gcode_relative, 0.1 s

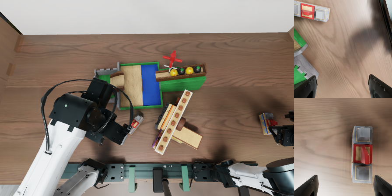R 175 -498 113, 53 5 -85, 5 -100 -3, 58. L 161 197 221, 1 2 -100, -90 44 0, 57. Camera 60 37 806, 34 2 -94, 0 -100 -2

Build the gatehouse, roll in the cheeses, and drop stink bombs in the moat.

T1 G91 G1 X-1.7 Y-4.1 Z-5.2 A0.0 B0.3 C-0.4 S57.5
T2 G91 G1 X-0.4 Y0.4 Z-0.1 A0.0 B0.0 C0.0 S57.1
